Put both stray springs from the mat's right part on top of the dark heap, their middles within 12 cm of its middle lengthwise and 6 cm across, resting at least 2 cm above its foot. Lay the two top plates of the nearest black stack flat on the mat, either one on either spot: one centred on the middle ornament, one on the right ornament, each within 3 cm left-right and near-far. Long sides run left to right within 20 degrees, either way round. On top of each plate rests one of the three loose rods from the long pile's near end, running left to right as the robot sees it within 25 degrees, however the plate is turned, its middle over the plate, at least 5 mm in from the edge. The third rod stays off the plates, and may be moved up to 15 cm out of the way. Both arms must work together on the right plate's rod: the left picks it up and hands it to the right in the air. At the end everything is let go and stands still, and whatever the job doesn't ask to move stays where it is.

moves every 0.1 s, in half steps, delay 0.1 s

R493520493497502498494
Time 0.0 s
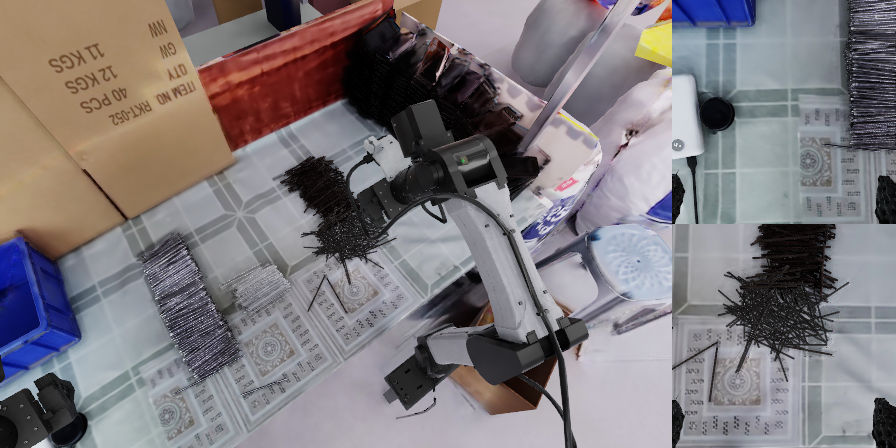C559 R527640349473588539582499557094 L397640262476587543584497554094

R487538487491502495494
R479562477486504492487
R475568475486508492490
R477566476489510491495
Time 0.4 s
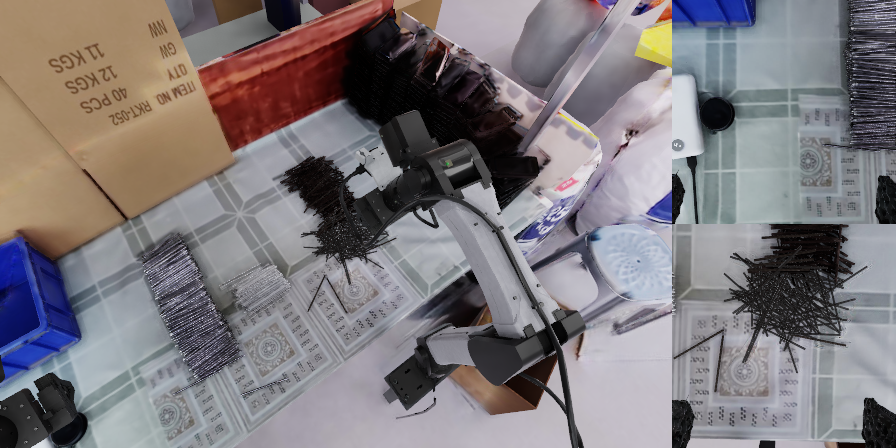C559 R523650346476592530581502559079 L397640262476587543584497554094

R479562477492514490489
R478560479492514490489
R478566479492514490493
R489544488497514493500
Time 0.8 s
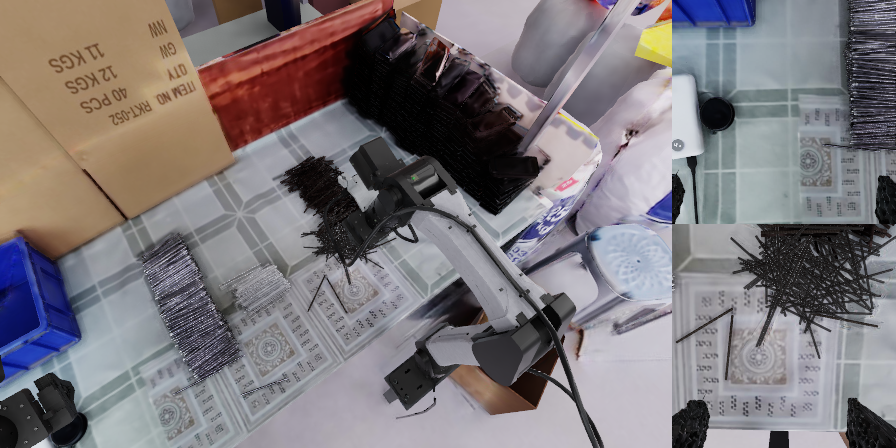C559 R518662341482596522582502557069 L397640262476587543584497554094

R486548489495514492489
R482556487492514490489
R476574478487512487494
R485558486490512489500
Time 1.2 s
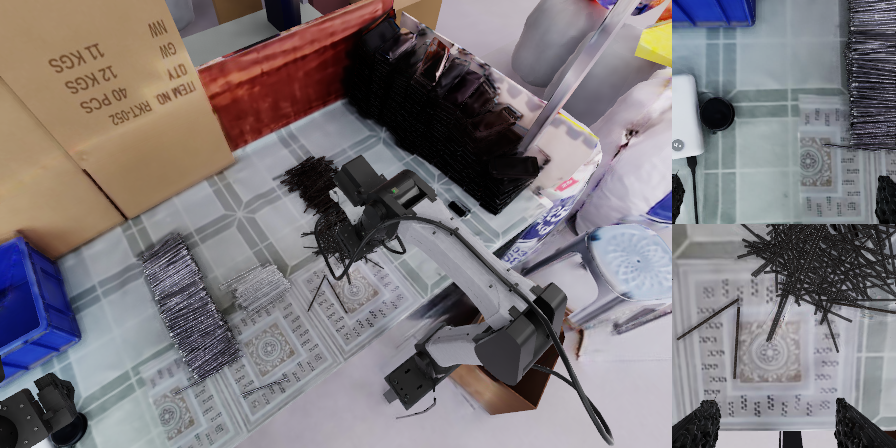C559 R515670337486598517584502555058 L397640262476587543584497554094

R484560488490512489489
R482562487490512489489
R476580478485510486494
R484562483489510488500
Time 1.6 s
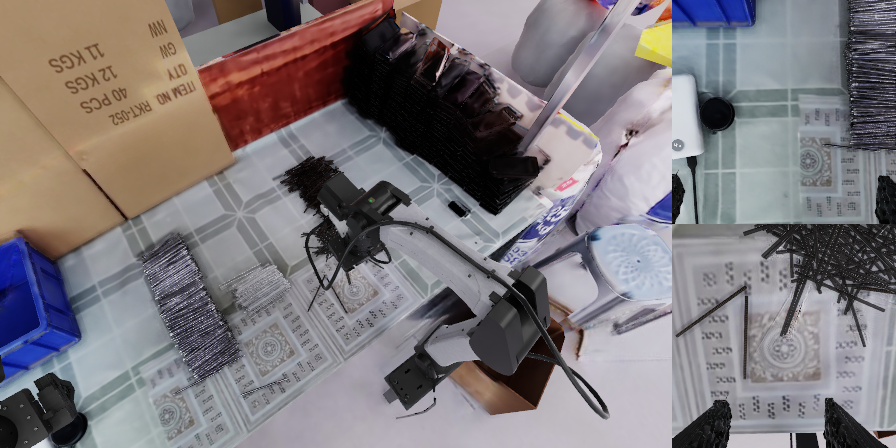C559 R512679334490599511585503552048 L397640262476587543584497554094

R484560483490510489491
R483562482491510492491
R480572476489508488495
R484572476487508490500
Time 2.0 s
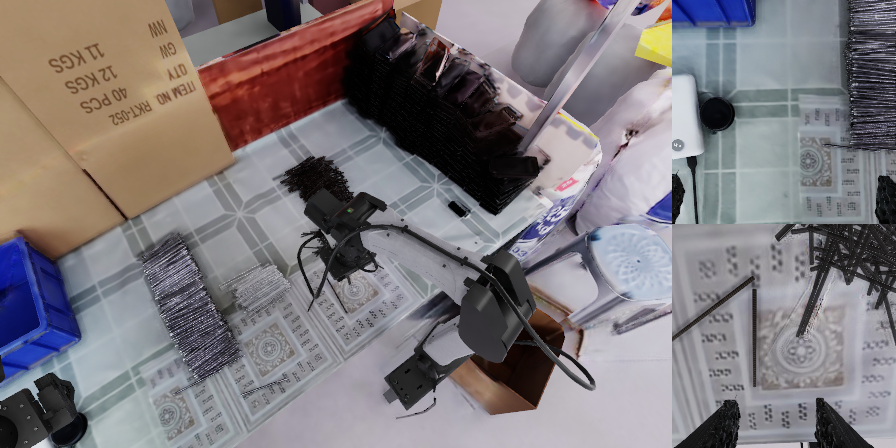C559 R509690331496600504586501550039 L397640262476587543584497554094

R486560482493508493500
R489550484493508496500
R489542484495506497500
R492532486495506497500
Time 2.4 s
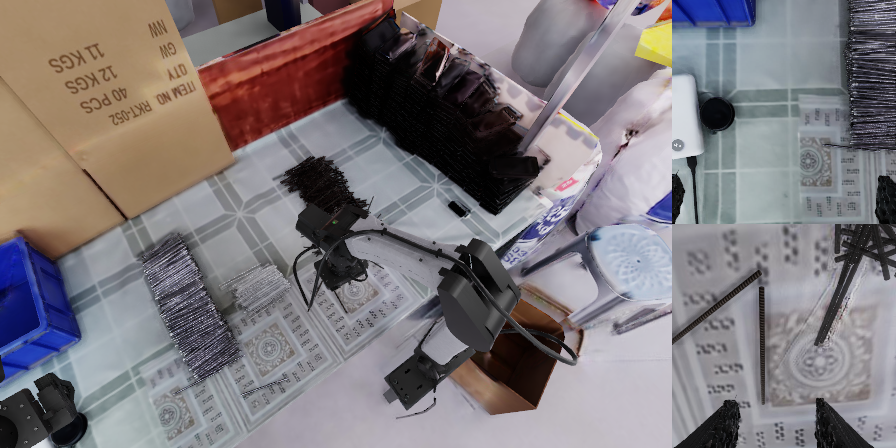C559 R506698330499600502587500548040 L397640262476587543584497554094

R496528483495504497500
R498526485493504496500
R500528481493502496500
R502528482491502495500
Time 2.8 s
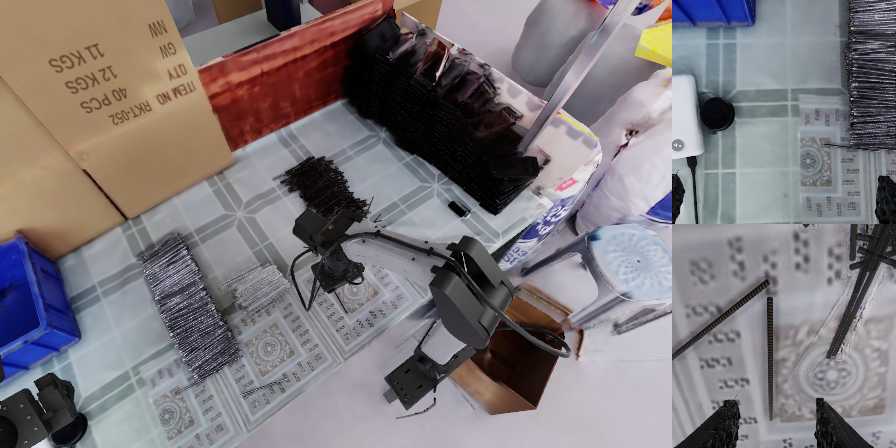C559 R505701329499600502588500548039 L397640262476587543584497554094

R502528482493502496500
R502524482493504496500
R502520482493502496500
R503514483493502496500
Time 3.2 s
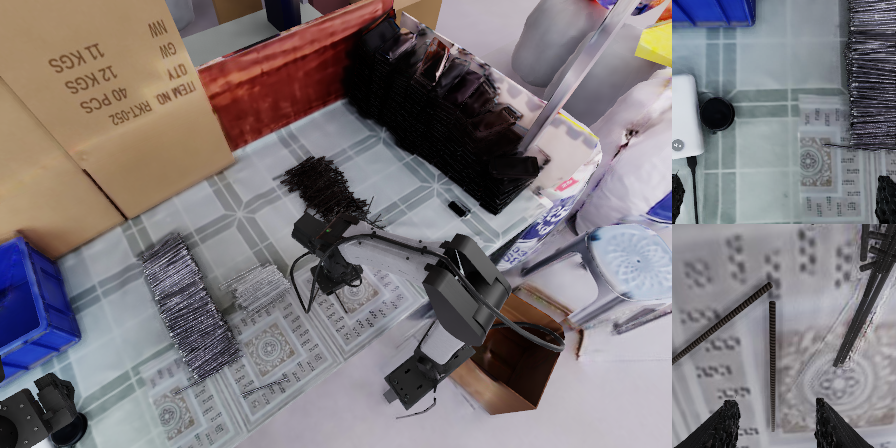C559 R504704329498600502588500547039 L397640262476587543584497554094

R505512484493502496500
R506510483494502494500
R508510484493502493500
R509510482493502493500
R508510484493502496500
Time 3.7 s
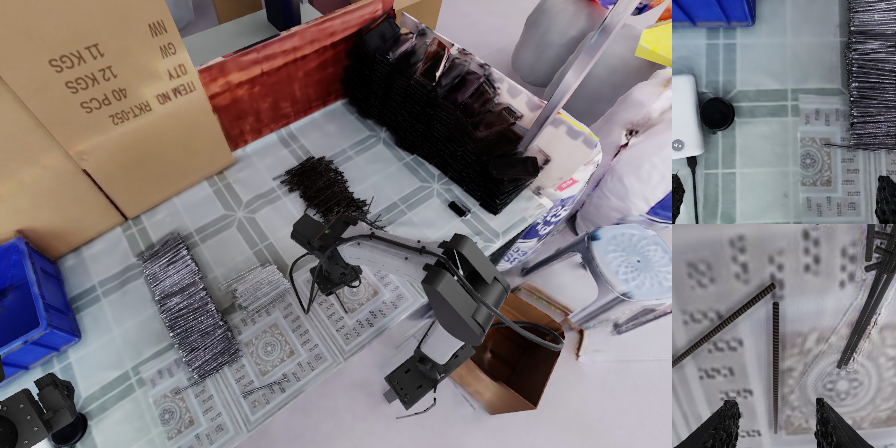C559 R504704329499600502588500547039 L397640262476587543584497554094

R507510485493502496500
R507510485493502496500
R508508484493502496500
R508508484493502496500
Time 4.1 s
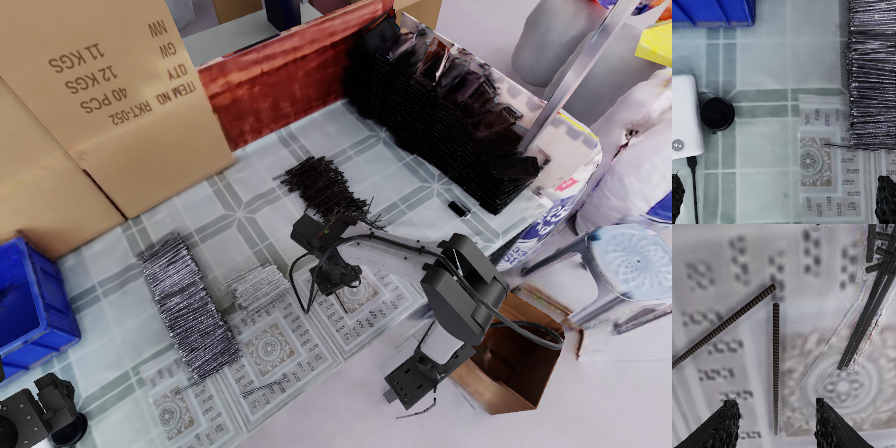C559 R504704329498600502588500547039 L397640262476587543584497554094

R508508484494502494500
R509508485494502494500
R509508485493502496500
R508508484493502496500
R508508484493502496500
R509508485494502494500
R509508485494502494500
R509508485493502496500
R508508484493502496500
R508508484493502496500
R508508484493502496500
R509508485494502494500
R509508485494502494500
R509508485493502496500
R509524482493502496500
R510538480493502496500
R513548480494502494500
R509548482493502496500
R505542484495502497500
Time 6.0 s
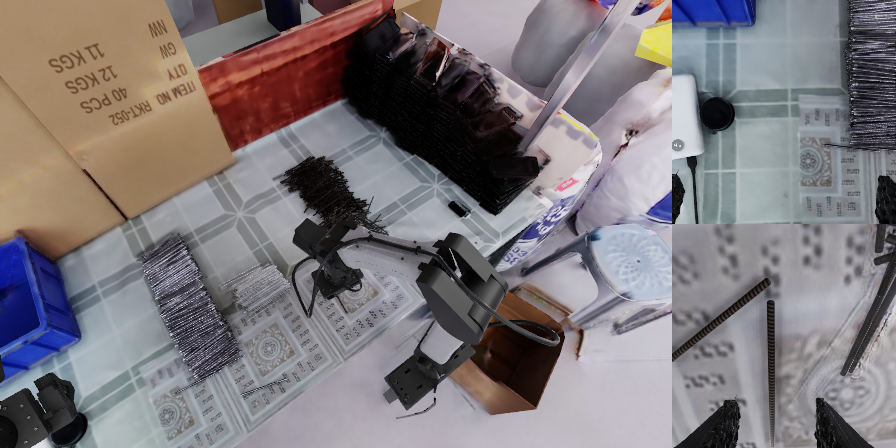C559 R505709328500600501588500547039 L397640262476587543584497554094

R501534487
R501532487
R501530487
R504532486495500497500
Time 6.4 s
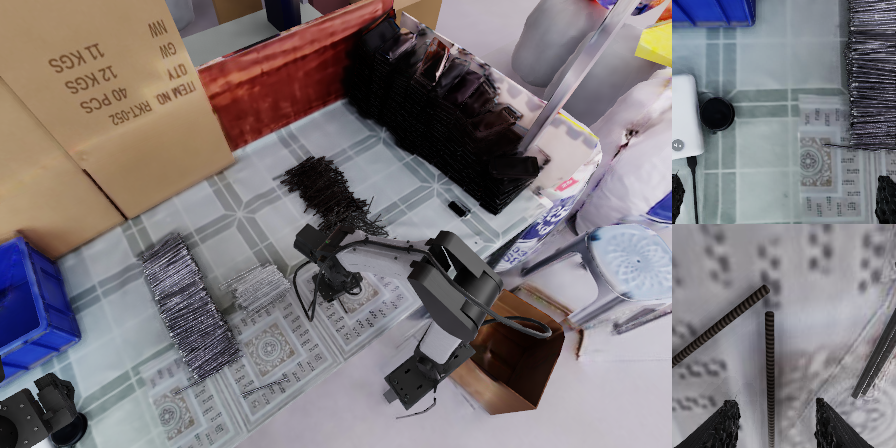C559 R505713328499600502588500547039 L397640262476587543584497554094

R504532486493500496500
R505526484493500496495
R509524482493500496495
R509524482494500494490
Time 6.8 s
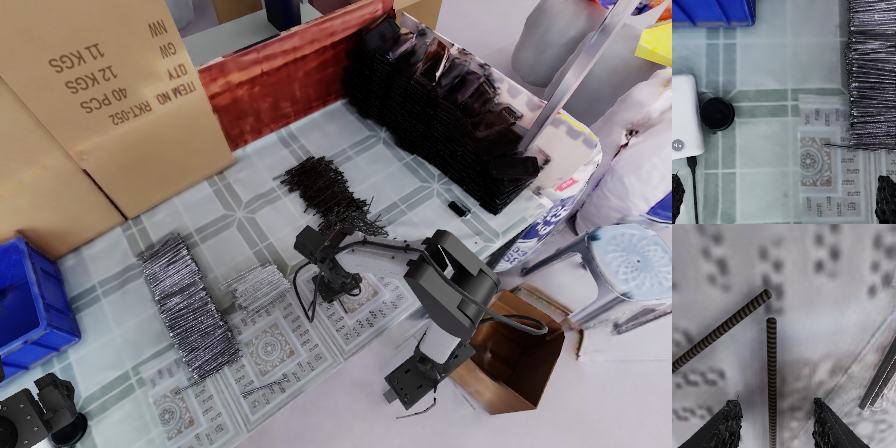C559 R504714328498600502588501547036 L397640262476587543584497554094

R511524483493500493490
R512524481493500493490
R513524480493500493490
R513524480491500492490
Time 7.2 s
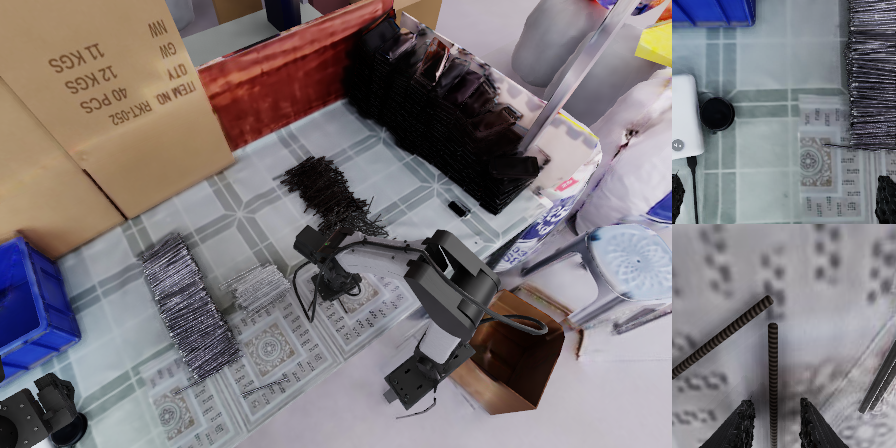C559 R504714329498600503588501547023 L397640262476587543584497554094

R514524478491500492490
R514526478491500492491
R515524476491502492493
R515524476489500491495
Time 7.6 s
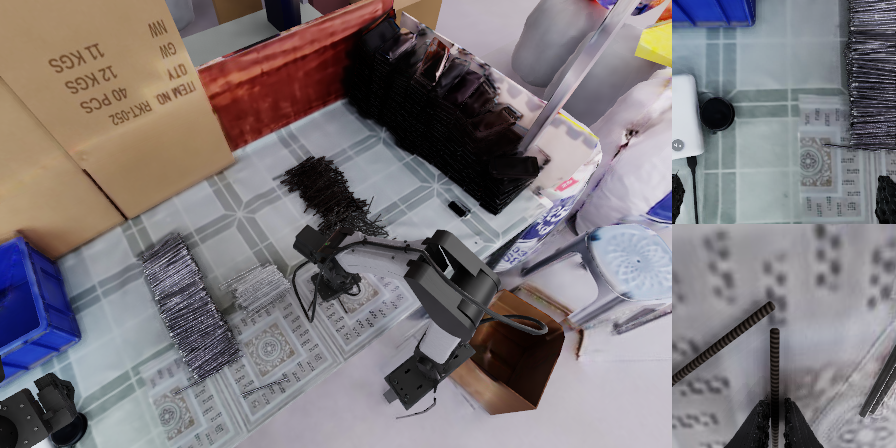C559 R504714329497600504588501547007 L397640262476587543584497554094

R518526476489500491495
R517522473489500491500
R517522473489502491500
R518522476489500491500
R518522476489500491500
R518522476489500491505
R518522476490500489500
R519500477489502491500
R519480477489502491500
R517450484490510494500
R515420491490516494500
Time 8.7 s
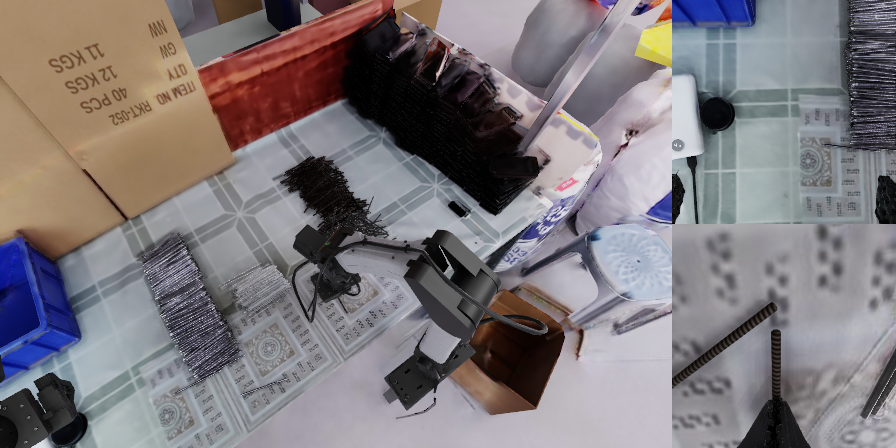C559 R504713329498600502588501547003 L397640262476587543584497554094

R509400512491526499500
R511394528493534500500
R519422545490544501500
R524448552488548500500
